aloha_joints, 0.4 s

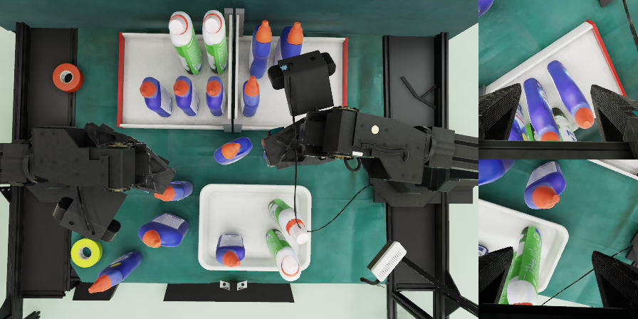R joints -6 0 -15 -2 105 68, 41 -121 314, 3 -1 -100, 27 -96 2, 66. L joints -2 -5 -3 6 113 120, 15 189 290, 9 26 -96, 49 83 27, 57. Camera -4 0 854, 3 -2 -100, 1 -100 2
[-0.028, -0.096, -0.058, 0.100, 1.971, 2.097, 0.86, -0.103, 0.007, -0.262, -0.036, 1.829, 1.187, 0.99]

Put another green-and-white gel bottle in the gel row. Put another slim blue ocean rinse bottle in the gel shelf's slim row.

[-0.500, -0.153, 0.108, 0.055, 1.850, 1.990, 0.86, 0.163, 0.037, -0.231, 0.079, 1.816, 1.317, 1.00]
